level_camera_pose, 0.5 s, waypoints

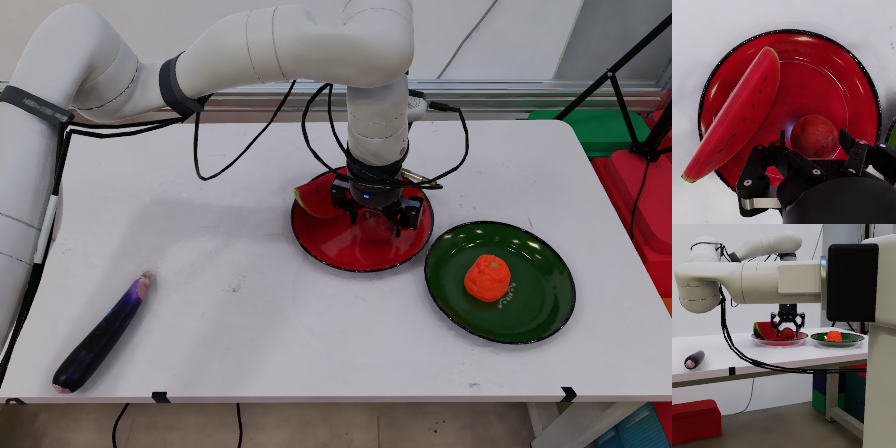R 58 595 502, 7 98 19, 93 0 -37, 75. Camera 627, -1 76 65, 100 2 0
R515649376507598519593500463075

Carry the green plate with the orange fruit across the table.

R513640375508598519593500463076
